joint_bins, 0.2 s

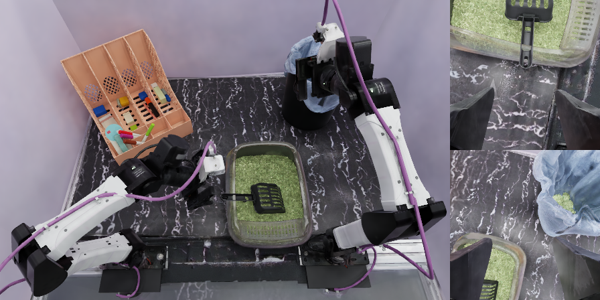R joints 12 81 101 -50 -3 -1, 373 -217 370, 83 23 -51, 27 -96 1, 79. L joints -45 60 53 -39 25 24, 150 68 188, 13 -74 -66, -98 -18 1, 75. Camera -182 6 952, 51 1 -86, -1 -100 -2

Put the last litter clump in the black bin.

128 128 128 128 128 128 229 128 128 128 128 129 129 218
